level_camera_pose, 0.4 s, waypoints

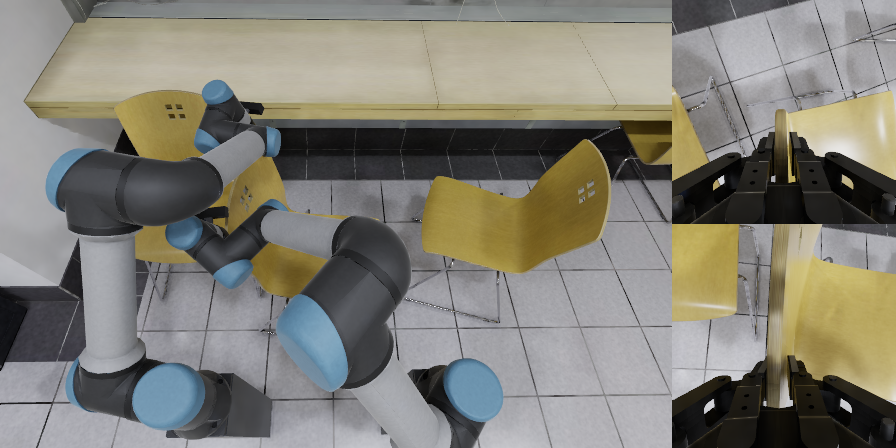R -291 930 488, 8 92 38, 99 -11 7, 13. L -239 920 840, 25 96 15, 93 -19 -32, 12. Camera 988, 1 86 52, 100 -2 0
R427733372508592538599489507013 L440730460525596515593481468012

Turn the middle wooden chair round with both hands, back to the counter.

R426733372508592538599489507056 L441731460526595514592479468056
